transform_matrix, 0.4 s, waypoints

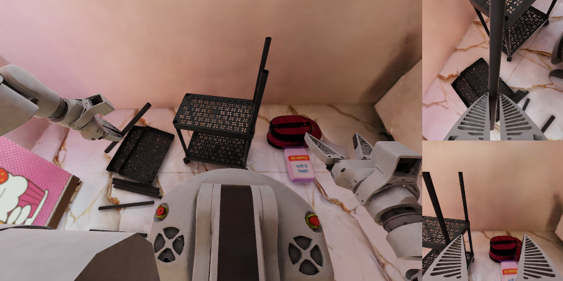R 339 -263 539, 94 -1 -35, 0 -100 2, 119. L 405 452 432, 33 -6 -94, -77 -60 -24, 17. Base. Head 5 55. Camera 39 32 950, 56 9 -82, 7 -100 -6
right matrix: 0.353 0.002 0.936 0.339 0.020 -1.000 -0.006 -0.263 0.935 0.021 -0.353 0.539; gripper: 0.119
left matrix: 0.547 -0.768 0.332 0.405 -0.801 -0.596 -0.057 0.452 0.242 -0.235 -0.941 0.432; gripper: 0.017
base: 0.000 0.000 0.000
head: 0.096 0.968

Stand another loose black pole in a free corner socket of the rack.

left matrix: 0.647 -0.608 0.460 0.491 -0.621 -0.770 -0.144 0.393 0.442 -0.193 -0.876 0.510; gripper: 0.000
